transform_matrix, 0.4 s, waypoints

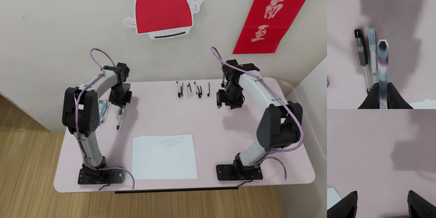R 278 -269 145, -2 0 -100, -14 -99 1, 54. L 334 227 81, -5 1 -100, -11 -99 0, 8. Camera -160 25 934, 48 0 -88, -2 -100 -1
right matrix: 0.990 -0.138 -0.023 0.278 -0.138 -0.990 -0.003 -0.269 -0.022 0.006 -1.000 0.145; gripper: 0.054
left matrix: 0.993 -0.107 -0.054 0.334 -0.106 -0.994 0.009 0.227 -0.054 -0.003 -0.999 0.081; gripper: 0.008

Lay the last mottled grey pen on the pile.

left matrix: 0.991 -0.136 -0.014 0.349 -0.136 -0.991 -0.002 0.383 -0.013 0.004 -1.000 0.077; gripper: 0.003
